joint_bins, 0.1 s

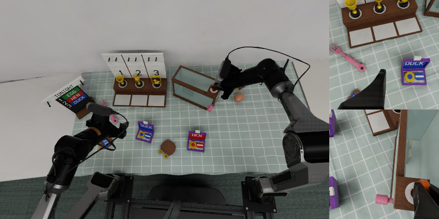R joints 6 99 -77 43 60 -82, 384 -144 197, 23 59 -77, 93 -37 0, 7. L joints -13 45 -45 1 54 3, 215 245 243, 59 -17 -79, -30 -95 -2, 76. Camera 0 0 850, 39 10 -91, 2 -100 -9

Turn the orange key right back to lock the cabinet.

128 128 128 128 128 128 88 128 128 128 128 128 128 195
